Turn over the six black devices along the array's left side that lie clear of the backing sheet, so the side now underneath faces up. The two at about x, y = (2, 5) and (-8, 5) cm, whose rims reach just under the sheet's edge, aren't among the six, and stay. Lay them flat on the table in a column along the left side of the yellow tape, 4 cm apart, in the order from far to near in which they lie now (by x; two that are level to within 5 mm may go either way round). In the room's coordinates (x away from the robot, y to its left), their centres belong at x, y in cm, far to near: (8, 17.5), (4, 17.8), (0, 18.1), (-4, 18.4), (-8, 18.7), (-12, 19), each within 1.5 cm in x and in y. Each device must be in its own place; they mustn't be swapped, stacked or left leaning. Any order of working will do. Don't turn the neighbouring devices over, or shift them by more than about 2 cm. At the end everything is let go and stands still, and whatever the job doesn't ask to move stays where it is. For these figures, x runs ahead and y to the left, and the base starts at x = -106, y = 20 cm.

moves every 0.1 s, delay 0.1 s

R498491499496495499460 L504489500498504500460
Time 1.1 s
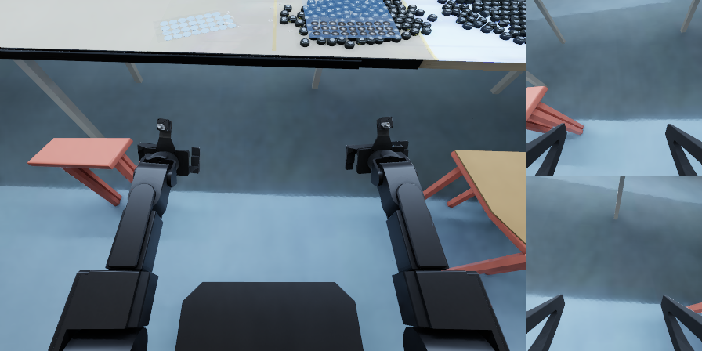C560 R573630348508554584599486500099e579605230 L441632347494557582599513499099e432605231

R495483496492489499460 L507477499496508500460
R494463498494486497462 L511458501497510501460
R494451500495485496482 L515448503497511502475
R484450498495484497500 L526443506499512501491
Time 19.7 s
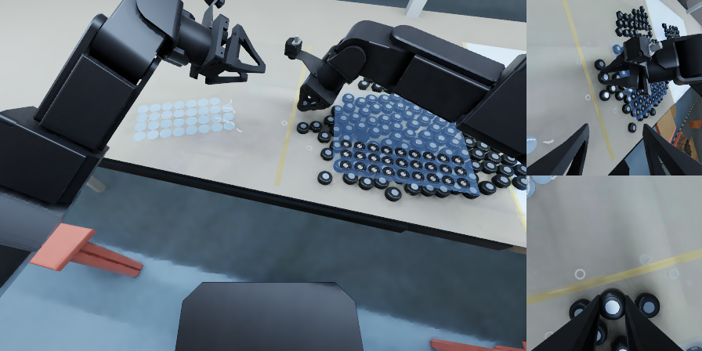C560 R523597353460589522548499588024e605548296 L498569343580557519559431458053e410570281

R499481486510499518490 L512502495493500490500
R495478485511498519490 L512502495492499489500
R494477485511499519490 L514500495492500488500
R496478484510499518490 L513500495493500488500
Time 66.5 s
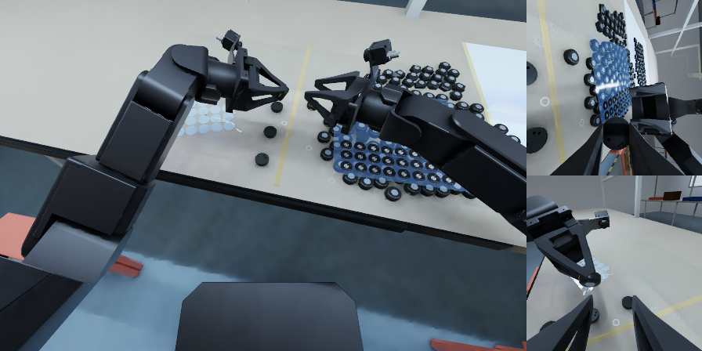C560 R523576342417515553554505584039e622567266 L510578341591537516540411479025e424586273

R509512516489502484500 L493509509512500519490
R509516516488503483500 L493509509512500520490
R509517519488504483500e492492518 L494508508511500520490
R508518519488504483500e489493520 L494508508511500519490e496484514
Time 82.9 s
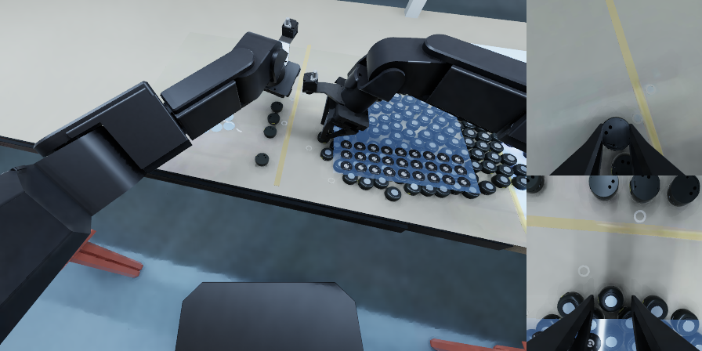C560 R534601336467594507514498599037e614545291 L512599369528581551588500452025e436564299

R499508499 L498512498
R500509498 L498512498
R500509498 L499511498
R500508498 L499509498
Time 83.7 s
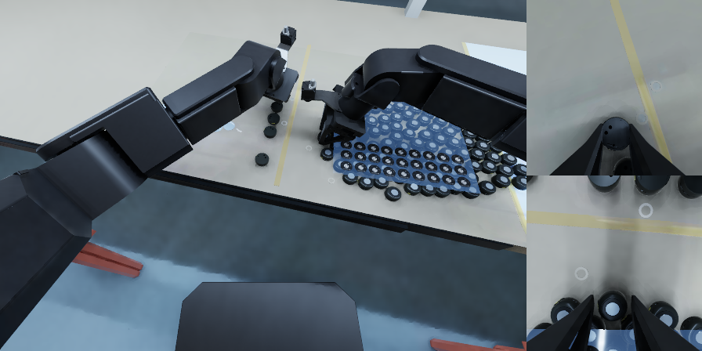C560 R534604336467594507514498599037e614546291 L512602369528581551588500453025e437565298

R500502499 L501504498
R500502499 L501504498
R500502499 L501504498
R499502499 L501504498
L501502498
hold
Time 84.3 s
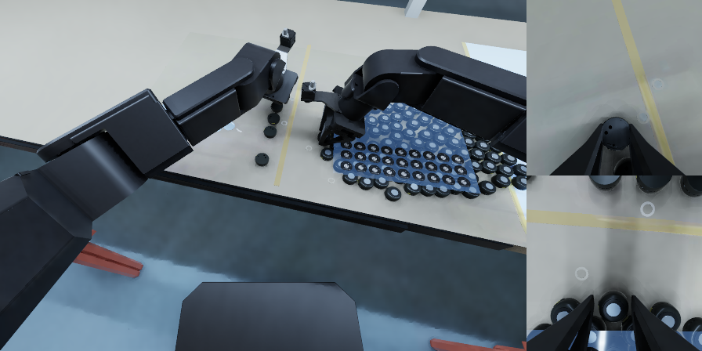C560 R534605336467594506514499599037e614547291 L511603369527582551588500453025e437566298

hold
hold
R500500500500500500476 L501500500500500500516
R501500500500501500476 L501500500500500500516
R500500500500500500486 L501500500500500500513
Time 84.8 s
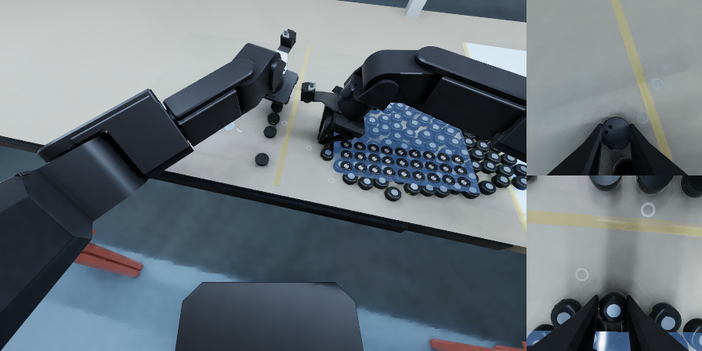C560 R534605336467594506514499599026e613547291 L512603368527582551588500453032e437566298

R500500500500500500491
R500500500500500500491
R500500500500500500491
hold
R498487501 L499488500
R496475502 L499475500
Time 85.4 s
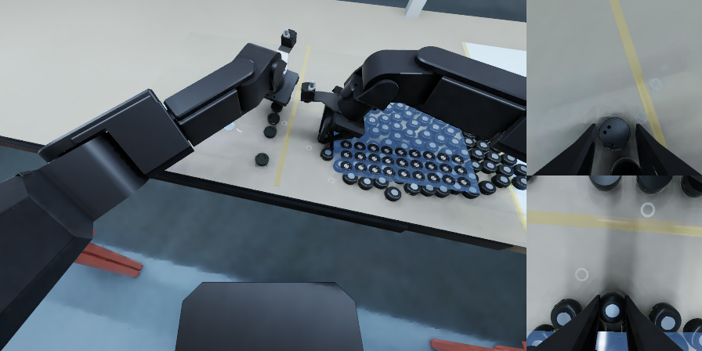C560 R534605335467594506515499599024e614547291 L512603368527582550588500453039e437566298

R493470503503501508490 L499469499498500493515
R491469503507501515490 L499466499496500486515
R495474499508502518490 L493470498494499483509
R502480498508504518490 L485478496492498483500
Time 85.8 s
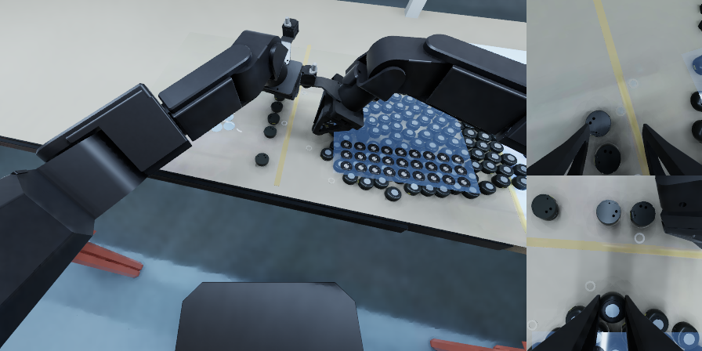C560 R529596336454589509516498599024e615546289 L515596365538582543586486452053e436566297

R501482496507505518490 L482483493491498483500
R497479496507504519490 L484487489491498482500
R496477496508503519490 L486485489491498482500
R498479497508504518490 L486483490491498483500
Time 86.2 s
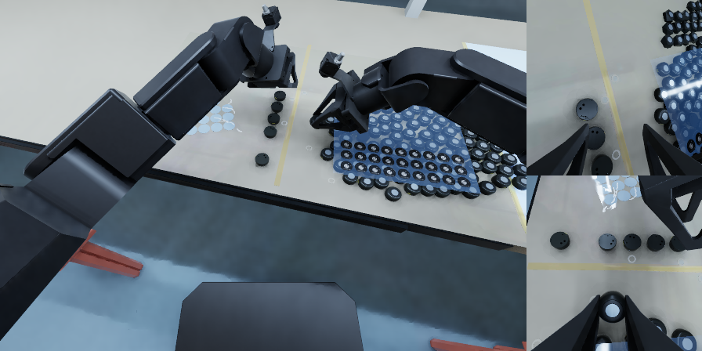C560 R527590335433572519523495597024e621550281 L514589361558575533579458456053e431570293

R497480496507504518490 L485483490492498483500
R496480496507503519490 L485484489492498482500e490518480
R496479496508503518490 L485487488491498483500e492519479
R497480497507504518490e504518480 L487486489491498482500
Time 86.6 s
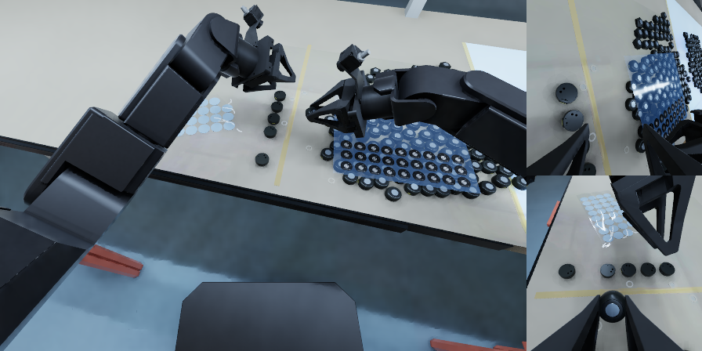C560 R523584335417548529529494595024e624555274 L512583355575561524565433464053e428576287

R496479496507504519490e502520480 L489484488492499482500
R494480497507504519490 L489484488491499482500
R492479496508503519490 L491485487491499483500
R488477496508503520490 L492484487491498483500
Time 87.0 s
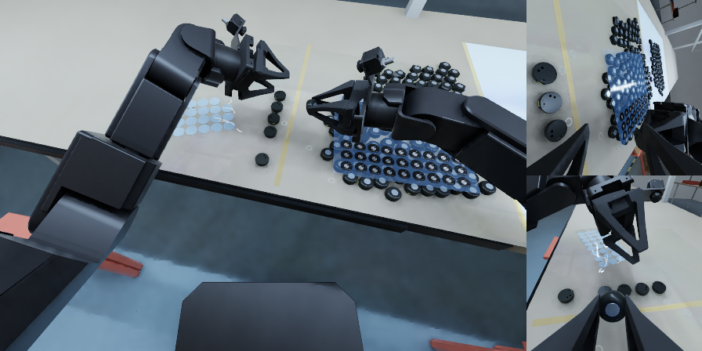C560 R523578334410523538537494593024e625562267 L509579350589543516546415475053e428583279

R486479496507502520490 L496483484492499481500
R486480495507502519490 L499483483492500481500
R488480499507503519490 L499485484491500481500
R488481500507504520490 L499484485491499481500
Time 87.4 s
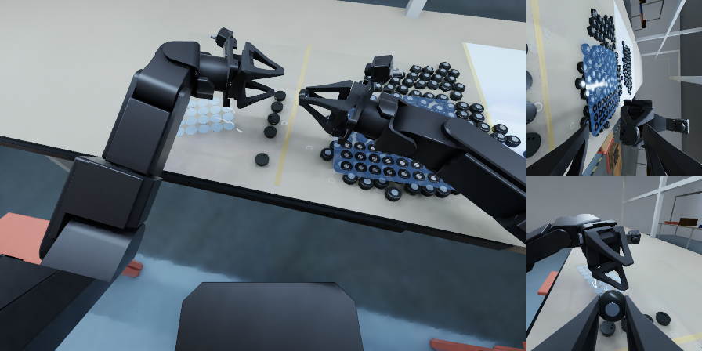C560 R518571333410494542542496590024e620571264 L508574343597522513523403489053e430590271

R490487502507504519490 L501486486492499483500e510515481
R493493503506503517490 L505488486493499484500e512514482
R500500506502503509490 L507493490497499491500
R503501506500502502490 L509495492500500496500
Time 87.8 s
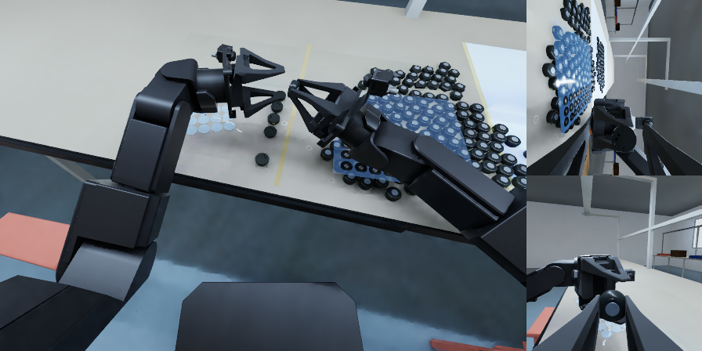C560 R513567332416468543546499589024e614579262 L510570338599501512501400500053e434595265

R504497504 L508495494
R504496504 L506495496
R504496504 L506497495
R504496504e499502498 L506498495
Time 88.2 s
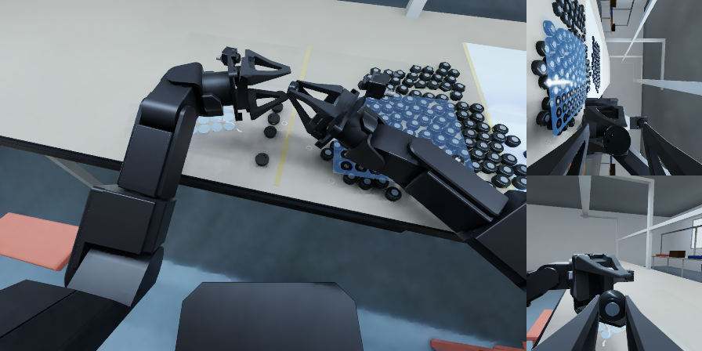C560 R513567333416467544546500589024e613580262 L513569337599499512499400500053e437597264

R503497503 L507498495
R501499502 L507498494
R498501499 L506497495
R498501499 L503498496
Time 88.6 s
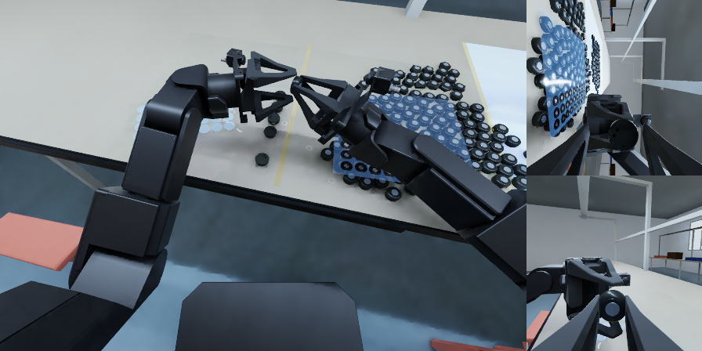C560 R514566334417467544547499588024e613580262 L515569335599499512499400500053e438597263

R499501499 L501498498
L501498498
L500498499
L500498499
L500498499
hold
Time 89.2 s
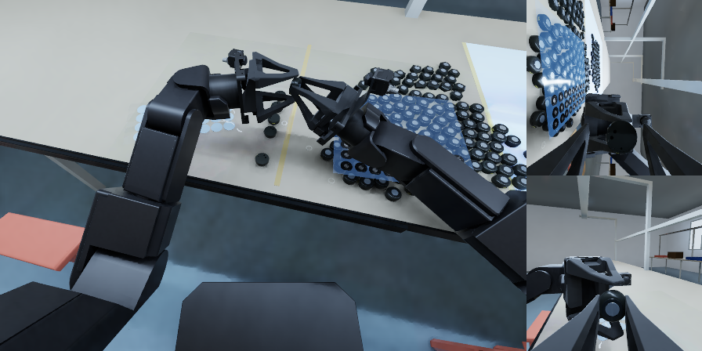C560 R514566334417467544547500588024e613580262 L515569335599499512499400500053e438597263

hold
hold
hold
L500500500500500500461
L500500500500500500461
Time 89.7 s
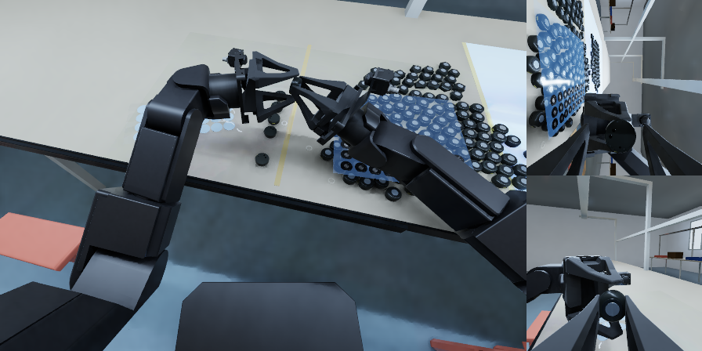C560 R514566334417467544547500588024e613580262 L515569335599499512499400500047e438597263

L500500500500500500474
L500501500499500500491
L500501500499500500491
L500501500500500500491
R500499500500500500516
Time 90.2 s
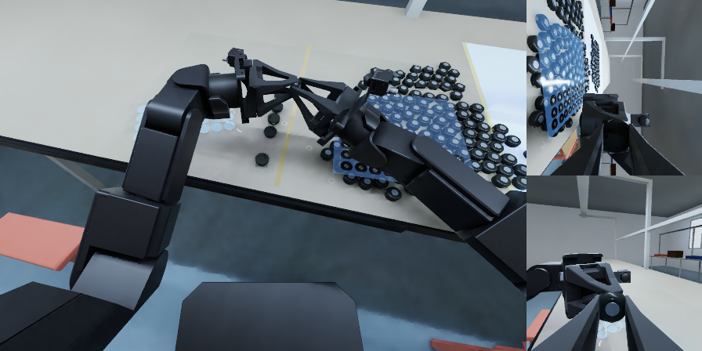C560 R514567334417468545547500588024e613580262 L515568335599499512499400499024e438597263

R500499500500500500516
R500499500500500500512
hold
hold
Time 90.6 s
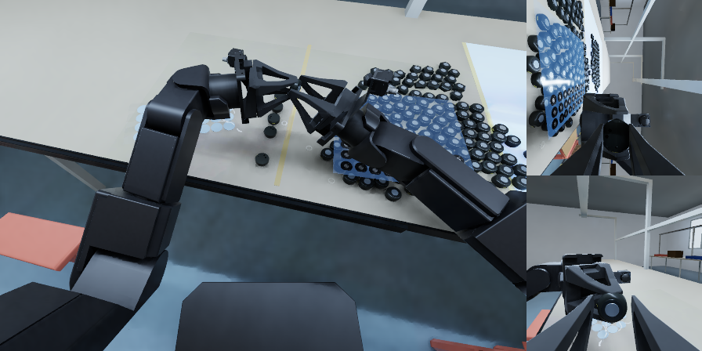C560 R514567334417468545547500588038e613580261 L515569335599499512499400500024e438597263

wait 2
R509500495 L491500505
R517500490 L483500510
R518501489499500498500 L480504511503499507490
R517503491497500494500 L479508511507498514490
R512499493497500493500 L481508506511498518490
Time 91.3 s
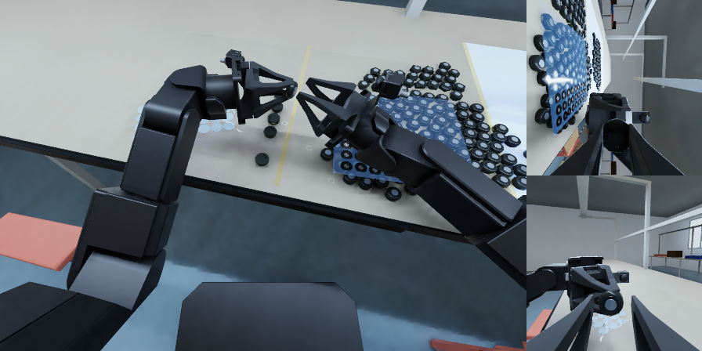C560 R518567332417469545548501588038e616579259 L513571335599503511503400499024e436597263

R511497491497500492500 L486508501511499519490
R511498491497500492500 L490508497512501519490
R512498491497499492500 L490505498513501520490
R512499492496499492500 L490506499512500520490
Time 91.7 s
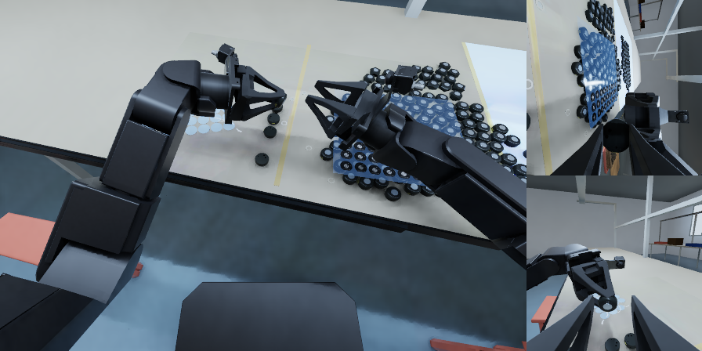C560 R521567330414480547547501588038e621575257 L509577335596526514528405486024e428592266

R512498493497500492500 L491506497512500519490
R512496493498500492500 L492507497512500519490
R511496492497500493500 L492506497512501519490
R511495493497500492500 L492505497513501519490
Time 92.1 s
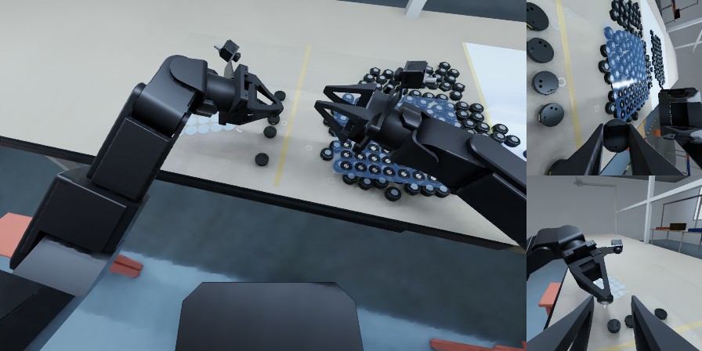C560 R525568328412492547547501588038e626570255 L508582333586548519552418474024e422588269

R511495493498499492500 L491506498513501519490
R511494493498499492500 L492507496512501519490
R512495494498500492500 L492507497511500519490
R511494493498500492500 L493506497511501518490
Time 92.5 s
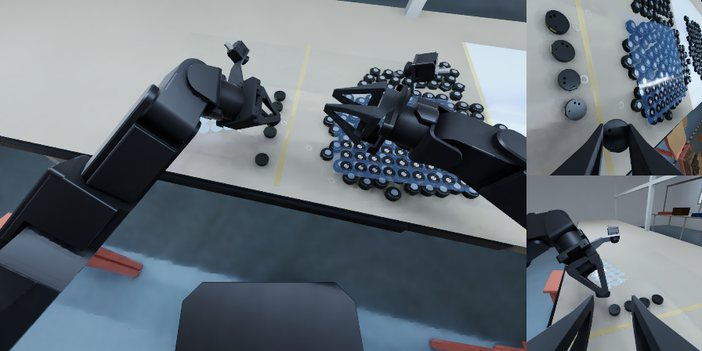C560 R529568326412504547547502588038e630565254 L507587332570566527571439464024e418583273

R511494494497500492500 L493507497512502519490
R511494494498499492500 L492508498512501519490
R511495494498499492500 L493508497511501519490
R511496494497500492500 L493508498510501519490
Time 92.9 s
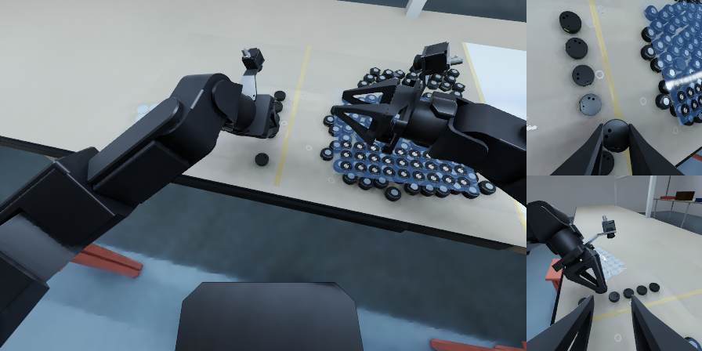C560 R532567324413515547547501588038e634559253 L506592330552577537583465456024e417578279

R510495493498500493500 L493508499510501517490
R507495494499499495500 L494503501507501511490
R507497495499499495500 L495503500505501510490
R508497496498500494500 L494501504507500511490
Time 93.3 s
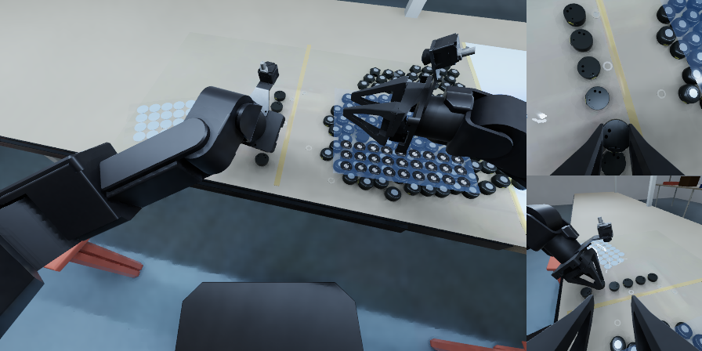C560 R535567323414524546547501588038e636555252 L505596329536582545587487453024e419574283

R508497495498500494500 L497502503507500510490
R506497495499500495500 L497504503504500506490e500485512
R504498496498499495500 L499504503e498487509
R504498496498499495500 L496500506
